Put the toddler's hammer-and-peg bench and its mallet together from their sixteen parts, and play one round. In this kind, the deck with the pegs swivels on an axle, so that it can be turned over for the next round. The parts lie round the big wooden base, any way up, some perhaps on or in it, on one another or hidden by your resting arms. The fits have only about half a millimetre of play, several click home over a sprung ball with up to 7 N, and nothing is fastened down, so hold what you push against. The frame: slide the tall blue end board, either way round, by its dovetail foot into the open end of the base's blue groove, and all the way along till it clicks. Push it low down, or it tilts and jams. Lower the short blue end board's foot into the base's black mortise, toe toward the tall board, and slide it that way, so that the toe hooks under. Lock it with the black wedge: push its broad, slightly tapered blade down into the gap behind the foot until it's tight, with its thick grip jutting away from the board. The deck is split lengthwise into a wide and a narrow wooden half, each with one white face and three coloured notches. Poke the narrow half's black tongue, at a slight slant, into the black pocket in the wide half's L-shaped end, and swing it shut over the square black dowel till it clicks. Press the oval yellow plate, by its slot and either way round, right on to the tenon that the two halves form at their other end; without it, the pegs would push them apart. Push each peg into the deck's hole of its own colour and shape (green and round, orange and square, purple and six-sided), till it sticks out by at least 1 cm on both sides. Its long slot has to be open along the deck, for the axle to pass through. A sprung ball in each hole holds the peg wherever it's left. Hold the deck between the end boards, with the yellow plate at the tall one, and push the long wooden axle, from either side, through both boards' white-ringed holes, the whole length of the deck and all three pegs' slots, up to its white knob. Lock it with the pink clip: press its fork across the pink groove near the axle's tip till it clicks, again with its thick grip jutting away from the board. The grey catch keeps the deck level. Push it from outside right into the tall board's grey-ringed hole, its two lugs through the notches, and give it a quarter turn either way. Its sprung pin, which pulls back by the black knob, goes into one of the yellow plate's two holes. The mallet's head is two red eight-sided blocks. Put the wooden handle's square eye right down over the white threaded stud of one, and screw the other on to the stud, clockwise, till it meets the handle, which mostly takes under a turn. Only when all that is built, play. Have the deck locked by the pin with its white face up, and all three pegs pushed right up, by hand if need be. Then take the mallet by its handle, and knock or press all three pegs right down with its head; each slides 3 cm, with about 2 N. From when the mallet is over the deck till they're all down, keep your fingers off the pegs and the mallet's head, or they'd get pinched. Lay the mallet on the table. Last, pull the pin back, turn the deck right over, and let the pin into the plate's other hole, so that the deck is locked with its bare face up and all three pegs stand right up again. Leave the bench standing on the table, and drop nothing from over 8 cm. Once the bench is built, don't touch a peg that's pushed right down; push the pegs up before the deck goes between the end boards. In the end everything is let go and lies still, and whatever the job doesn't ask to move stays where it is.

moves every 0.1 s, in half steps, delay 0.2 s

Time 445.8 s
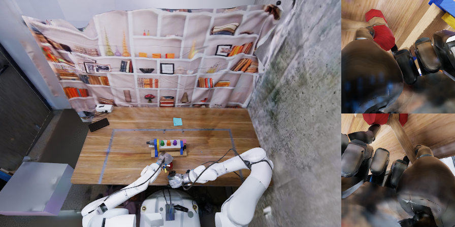C553 R506819345494597525598501521016e607700330 L500810367502600502527498596037e403758283

hold
L500500500501516498490
L502502501501534498490
L495502504502540501490
L493500508501540503490
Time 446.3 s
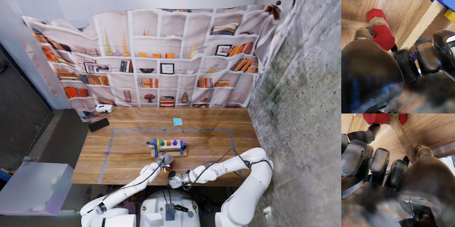C553 R506819345494597525598501521016e607700330 L501810366503600501537498593037e401755285

L493500508502540501490
L495498509502540501490
L495500509502540501490
L497502510502540501490
L497504510500538500490
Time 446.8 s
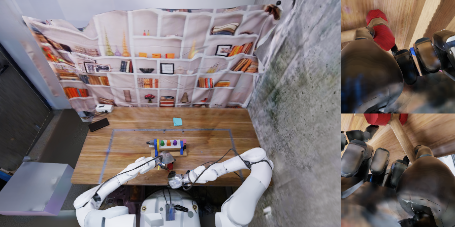C553 R506819344494597525598501521016e607700330 L501810366503600501568498574037e397746294

L500504509500538500490
L500502509500540500490
L500502509502540501490
L500502509502540501490
L501502507500540500490
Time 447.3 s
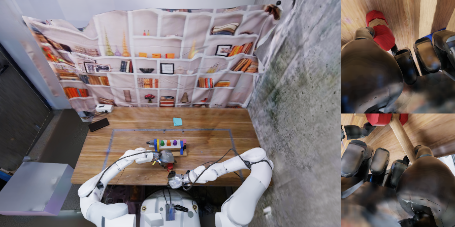C553 R506819345493597525598501521016e607700330 L501811367503600500589497545037e401741307

L501502507499540502490
L501502507499538502490
L500500504499528502490
L500500504499520502490
L500500504500510500490
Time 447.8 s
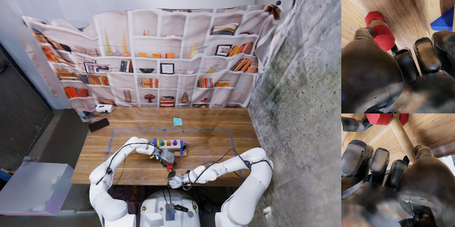C553 R506819345494597525598501521016e607700330 L501811368503600499599497514037e411737321

hold
L499502502
L499504502
L500500500
hold
